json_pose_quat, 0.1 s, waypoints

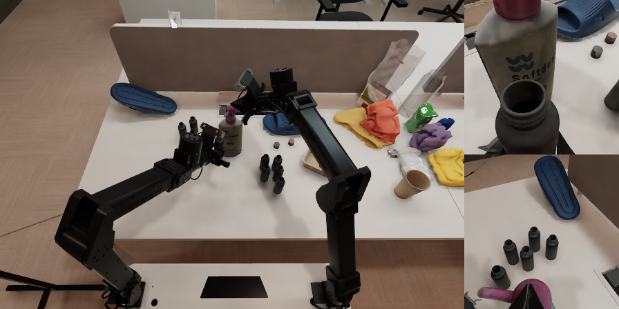R 512 3 277, 36 82 -44, 92 -40 0, 0. L 428 55 158, 73 -47 -50, -53 -85 2, 31. Camera -85 21 863, 57 -2 -82, 0 -100 2
{"right": {"position": [0.512, 0.003, 0.277], "rotation": [0.290, -0.709, -0.464, -0.445], "gripper": 0.000}, "left": {"position": [0.428, 0.055, 0.158], "rotation": [0.147, 0.833, -0.235, 0.479], "gripper": 0.031}}

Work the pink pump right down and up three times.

{"right": {"rotation": [0.292, -0.705, -0.467, -0.447]}, "left": {"position": [0.423, 0.011, 0.130], "rotation": [0.162, 0.815, -0.256, 0.495], "gripper": 0.000}}
